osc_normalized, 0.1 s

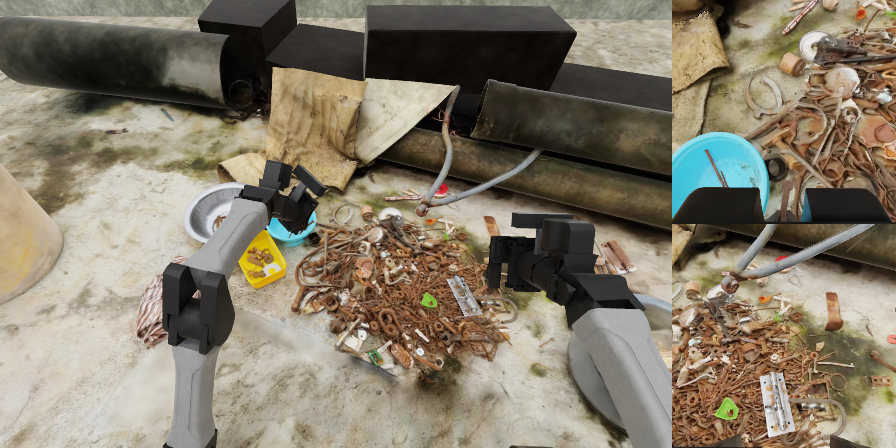R 338 -304 231, 74 1 -67, 1 -100 0, 74. L 533 148 139, 50 -45 -74, -74 -67 -10, 4. Camera -51 34 848, 64 3 -76, 3 -100 -1

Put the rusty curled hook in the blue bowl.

[0.000, 0.000, 0.000, 0.000, 0.000, 0.000, -1.00, 0.068, 0.042, -0.001, -0.028, -0.021, 0.104, 1.00]
